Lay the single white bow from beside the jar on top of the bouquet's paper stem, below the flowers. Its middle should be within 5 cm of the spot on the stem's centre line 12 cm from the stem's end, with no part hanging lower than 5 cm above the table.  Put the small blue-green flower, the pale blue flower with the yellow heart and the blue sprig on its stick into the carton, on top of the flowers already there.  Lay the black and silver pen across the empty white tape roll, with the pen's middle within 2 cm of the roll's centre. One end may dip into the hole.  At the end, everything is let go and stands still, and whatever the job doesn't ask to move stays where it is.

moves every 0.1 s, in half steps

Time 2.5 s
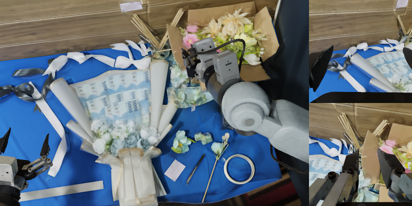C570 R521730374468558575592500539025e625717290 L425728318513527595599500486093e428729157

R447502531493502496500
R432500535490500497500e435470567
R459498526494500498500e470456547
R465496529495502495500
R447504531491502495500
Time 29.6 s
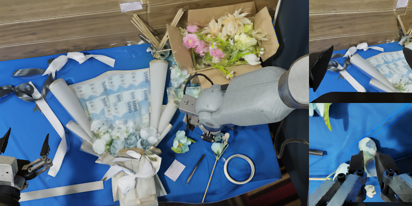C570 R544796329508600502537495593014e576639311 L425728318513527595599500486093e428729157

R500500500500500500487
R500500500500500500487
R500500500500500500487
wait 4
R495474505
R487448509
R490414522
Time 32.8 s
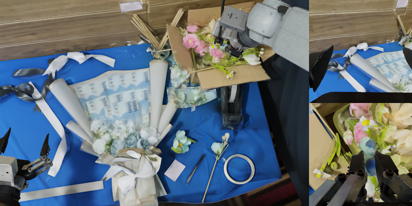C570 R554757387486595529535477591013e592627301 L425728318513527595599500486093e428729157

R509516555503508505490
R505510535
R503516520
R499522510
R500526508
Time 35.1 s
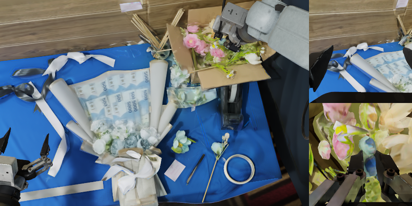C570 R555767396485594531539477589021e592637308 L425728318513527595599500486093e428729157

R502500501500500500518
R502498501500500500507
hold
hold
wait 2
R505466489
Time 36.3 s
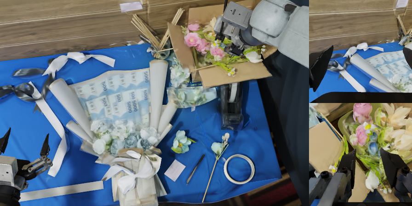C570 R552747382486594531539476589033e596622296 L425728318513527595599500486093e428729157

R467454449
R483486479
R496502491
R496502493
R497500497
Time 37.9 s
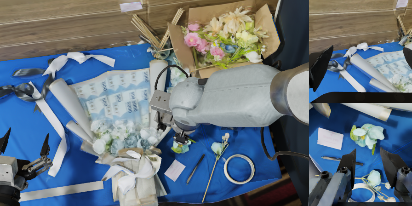C570 R521773322500600500535500594033e568624301 L425728318513527595599500486093e428729157

hold
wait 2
R499532498500502500493
R499558496500504500493
R502566492498506499494e505558539
R501542498e518544530
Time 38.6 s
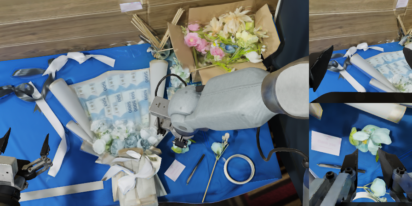C570 R521783321500600500537500593027e567631306 L425728318513527595599500486093e428729157

R496532499
R497530503
R499532502
R501528502e515534519
R501522504e520532516
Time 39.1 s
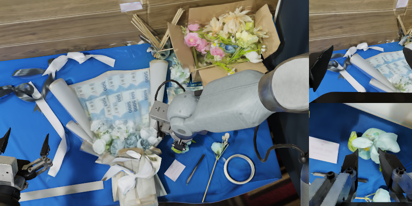C570 R521790321500600500537500593026e568638310 L425728318513527595599500486093e428729157

R498518499
R498514501
R499514504
R499516504
R499514504e512520510
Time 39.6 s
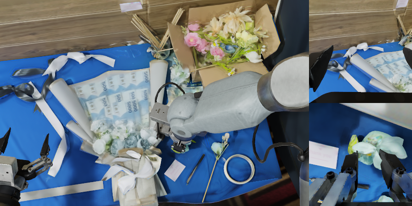C570 R520794321500600500537500593026e569642312 L425728318513527595599500486093e428729157

R501508502e515514506
hold
hold
hold
R499500502499502502474
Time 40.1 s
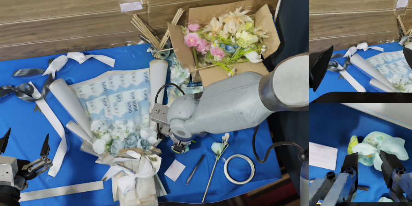C570 R521795321500600500538500593022e570644313 L425728318513527595599500486093e428729157

R499500502500502500474
R499500502500502500483
R499500502500500500494
R500500500500500500495
R500500500500500500495
R501472502
R502446507
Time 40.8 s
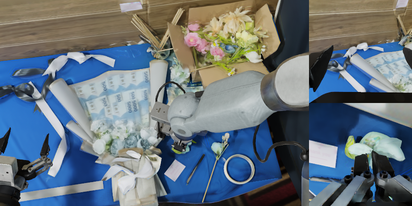C570 R521792321500600499538501592006e572641312 L425728318513527595599500486093e428729157

R503418534503500503495
R510406553507500504495
R515410577511502505495e526430460
R517422586513502506495e515438461
R523426600517502507495
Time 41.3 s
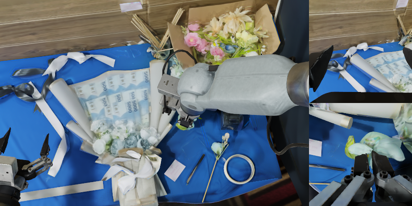C570 R524772337496600506538496592006e578627304 L425728318513527595599500486093e428729157

R521426600516502509495
R523426600516504509495e512458466
R522426598517504507495e497458466
R525424601517502505495
R522424598515502506495
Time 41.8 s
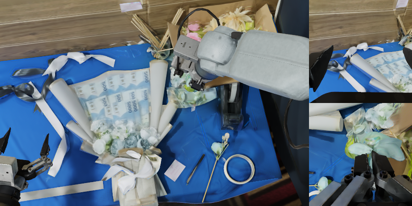C570 R529754360490598519540487591006e582619297 L425728318513527595599500486093e428729157

R515452563509504505495
R505480526506502502495e493488490
Re489492495
hold
hold
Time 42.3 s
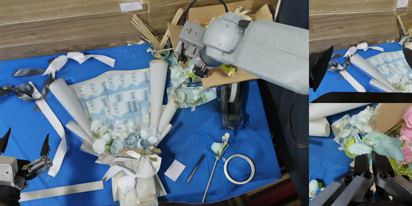C570 R530750366488597522541484590006e583618296 L425728318513527595599500486093e428729157

hold
R507500527
R514502558501500502495
R519504580
R513504556e484514514
R511502555504502501495e482514513
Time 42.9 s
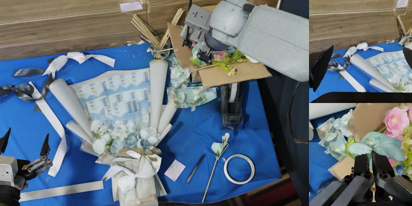C570 R533750378487597523541484590006e581622300 L425728318513527595599500486093e428729157

R511502563504500501495
R517502578506502502495
R513500556
R510504553
R511508563502500501495
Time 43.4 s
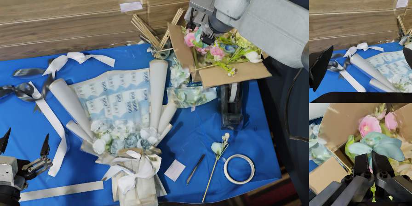C570 R536751392486596525541483589006e579628305 L425728318513527595599500486093e428729157

R516510573504500501495
R512506553
R504520530
R500534515
R502540509
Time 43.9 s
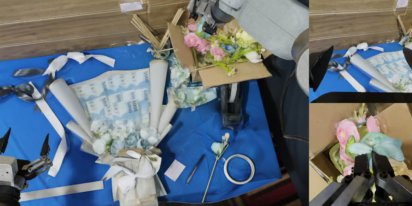C570 R538756401486595526542482589006e577636309 L425728318513527595599500486093e428729157

R500530506
R500522508502500501495e508518509
R498518506e510516507
R499518504
R501516504
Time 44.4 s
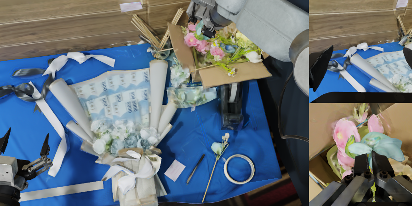C570 R538761402486595527542481589006e578640311 L425728318513527595599500486093e428729157

R502516507
R500516506
R501510504
R499504502
hold
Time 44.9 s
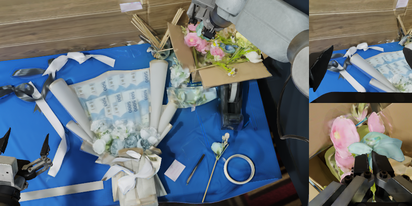C570 R538764403486595527542481589006e577642312 L425728318513527595599500486093e428729157

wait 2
R499500502502500501514
R499500502502500501514
R499502498500500500511
R500500500500500500505
hold
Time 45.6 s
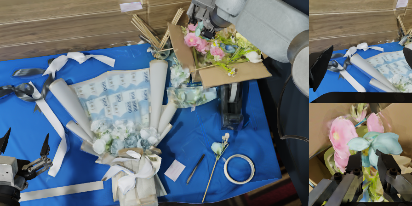C570 R538764403486595527542481589018e578641312 L425728318513527595599500486093e428729157

hold
hold
R505466491
R509432482
R511420462
R511432441
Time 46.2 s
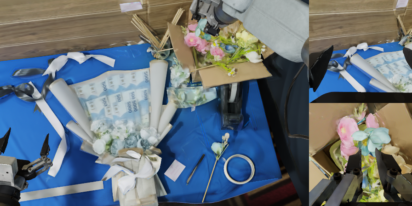C570 R539752398485595528542480589019e581632307 L425728318513527595599500486093e428729157

R509444426
R508442427
R506464456
R503490482
R504504495
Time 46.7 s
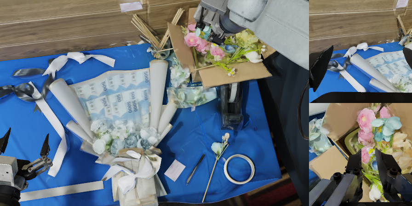C570 R540743387485595527541481589019e586621299 L425728318513527595599500486093e428729157

R502502499
hold
R504502499
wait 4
R501512473498512501507
R501522444495526503507
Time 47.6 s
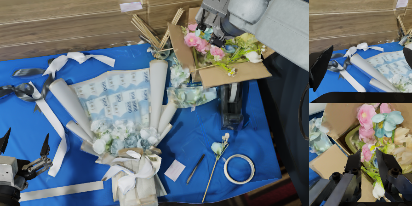C570 R541744384487595528548481586022e587621298 L425728318513527595599500486093e428729157

R498522443495520503505
R496522443496520501500e480476482
R497524437495528503500e471472479
R501520444496520499500
R503522445496520501500
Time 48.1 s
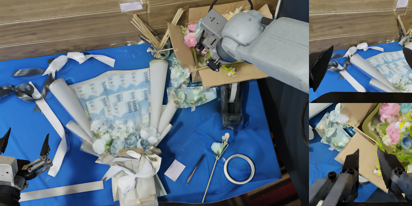C570 R541750371491596526565486575025e585617294 L425728318513527595599500486093e428729157

R499524437495526503500
R500522444496520501500
R497522445496518501500
R497522439495524503500
R497520445496520501500
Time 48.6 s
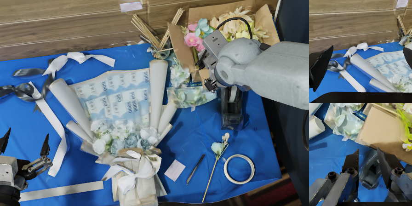C570 R542756357494597524581490558025e584614292 L425728318513527595599500486093e428729157

R499520446496520501500
R498524441495526503500e531512507
R499522446496520501500e547520511
R492524441495520503500
R492526435495526505500
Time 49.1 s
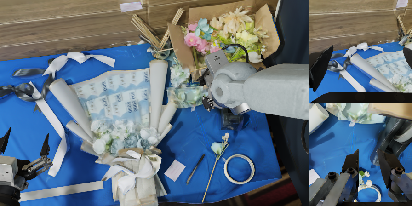C570 R542761343499598522592492538025e592620294 L425728318513527595599500486093e428729157

R498524443495520503500e654624542
R489526437493524509500e662672538
R486526434494528507500
R485524437491522508500
R486522440494520507500
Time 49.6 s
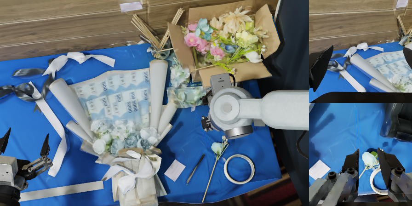C570 R543767329501598518598495517025e622654301 L425728318513527595599500486093e428729157

R493524438496526505500
R494524440495522505500e520568502
R494524442493522504500e515560500
R495524438495528505500
R498522443495522503500
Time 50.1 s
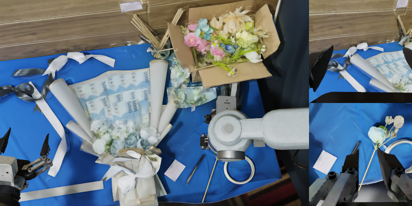C570 R542773314502599513600499493025e626670301 L425728318513527595599500486093e428729157

R498522443495520503500
R499522446495522503500
R499522446495520503500
R499512468498512501500
R497508474498510501500e505532495
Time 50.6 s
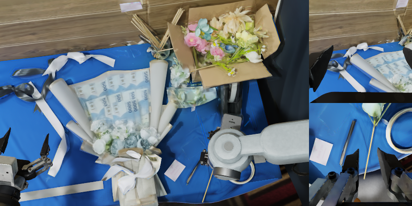C570 R543777303503599510597500477025e627675301 L425728318513527595599500486093e428729157

R499510475498512501500e507538496
R498512470497510503500
R498508479498508501500
R499506483498508501500
R498506485499506502500e503524497
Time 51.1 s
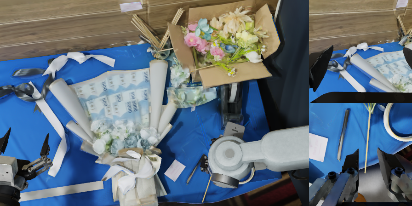C570 R543780298502600508595500469025e628681301 L425728318513527595599500486093e428729157

R496506484499506502500e503528497
R497506482498506501500
R498506487500506500500
R498504493
R497502495e501510498
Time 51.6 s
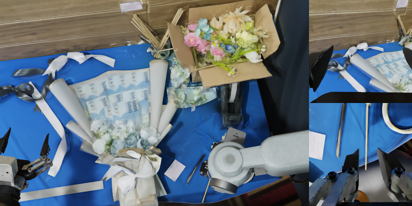C570 R543781295503600508594500465025e628684300 L425728318513527595599500486093e428729157

Re503510497
hold
hold
hold
R502524507
R503544511
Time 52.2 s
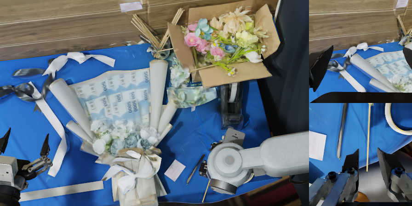C570 R542782296502600508594501466025e628686300 L425728318513527595599500486093e428729157

R509550511
R507530506
R503524503498500499500
R501526504e504524493
R503528503e502526492
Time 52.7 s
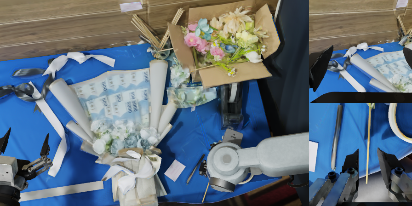C570 R543791297502600507594501466025e628690299 L425728318513527595599500486093e428729157

R502522501
R501518504
R501516504
R501516502
R499518502
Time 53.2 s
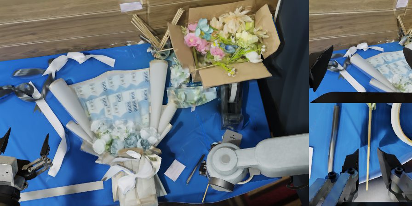C570 R543795298502600507594501466025e628693299 L425728318513527595599500486093e428729157

R499514502
R500508500
Re504510495
Re504508495
hold
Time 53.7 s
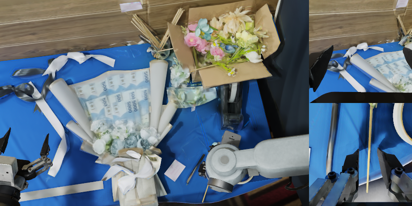C570 R543797297502600507594500466025e628694298 L425728318513527595599500486093e428729157

hold
hold
hold
R499500502500500500475
R499500502500500500475
R500500500500500500484
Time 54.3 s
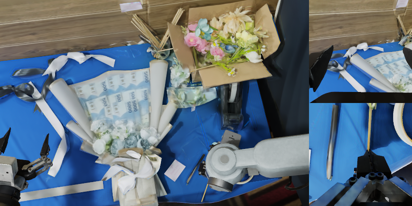C570 R543797298502600507594500466001e628694298 L425728318513527595599500486093e428729157

hold
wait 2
R501472502
R502446507
R501426527505484497500
R503422540507470491500
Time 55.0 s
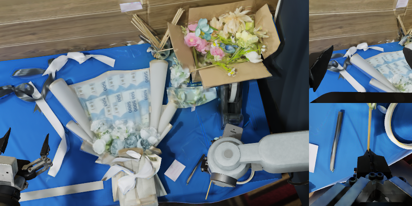C570 R545786300505600508596498473001e629689299 L425728318513527595599500486093e428729157

R503420547509466490500
R501420546509464490500
R502420542510464488500e482424518
R500420544510464488500e481416515
R501452527506478493500
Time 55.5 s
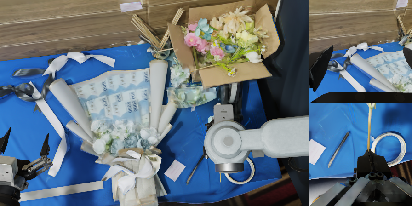C570 R546768311511598517599489502001e626674302 L425728318513527595599500486093e428729157

R499484510
hold
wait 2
R505494524504486495500
R509490548507472490500
R511486562508468488500e484450506
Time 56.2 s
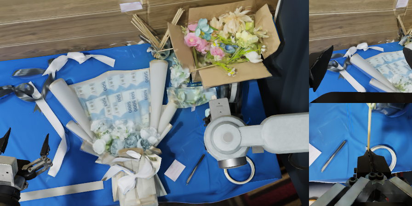C570 R547765317512597521597484517001e625671302 L425728318513527595599500486093e428729157

R512486560508466488500e482438505
R515484565508466486500
R513488562508468486500
R510486561508468488500e486450498
R510486559508466488500e483438495
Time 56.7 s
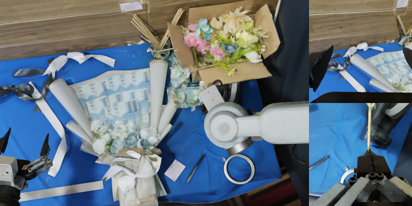C570 R550762332515594532585471545001e622659302 L425728318513527595599500486093e428729157

R515482565508466486500
R516486561508468486500
R512488560508468488500e492462491
R513488558505468489500e477426487
R517484563508468486500
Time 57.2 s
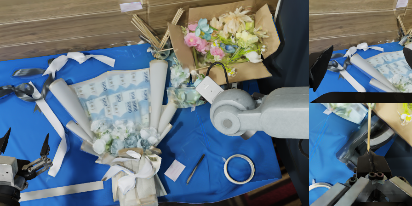C570 R552759347512590542563460567001e619646300 L425728318513527595599500486093e428729157

R519484564508468486500
R520486562508468486500e447414483
R521486564509468484500e459436484
R520488562508468486500
R518490561508468488500
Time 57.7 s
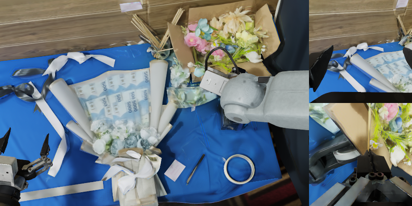C570 R554756361509585551536449578001e610631297 L425728318513527595599500486093e428729157

R518490561508468488500e468462489
R518490561508468488500e445448490
R519488564509468484500
R522492562508468486500
R515494563508468488500e454476499
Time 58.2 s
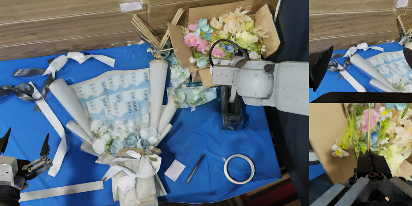C570 R558755378499581559502441581001e602624295 L425728318513527595599500486093e428729157

R517492563508468488500e449476502
R517490565508466486500
R521492564508468486500
R517494563508468486500
R516496561506468487500
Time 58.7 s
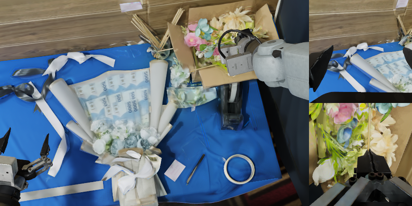C570 R560753393489577562470438572001e595622297 L425728318513527595599500486093e428729157

R515496563506468487500
R517494565508468486500
R516496561508468488500
R514498554507472490500
R513498541505482491500
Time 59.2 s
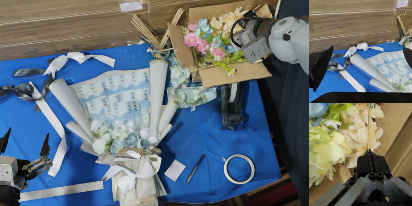C570 R563752407480575562445438557001e593627301 L425728318513527595599500486093e428729157

R507512525502490494500
R502520515501494498500e511524513
R502526507501494498500e513524512
R500520506
R500516506
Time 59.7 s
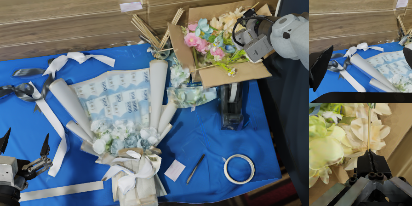C570 R564756410478575562441439553001e594631304 L425728318513527595599500486093e428729157

R500516506500496500500
R500516506
R500516506501498498500
R501510504
R499506502e508506502
